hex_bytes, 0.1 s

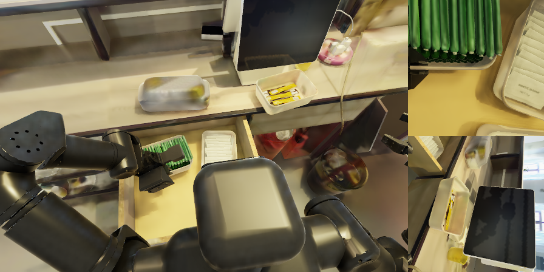R 544 545 355, -61 29 73, 76 -2 65, 105. L -144 841 313, 28 93 21, 35 10 -93, 4. Camera 745, 0 87 50, 100 0 0

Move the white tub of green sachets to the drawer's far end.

8008008008008008000007DE7C47F97C3813884FFF
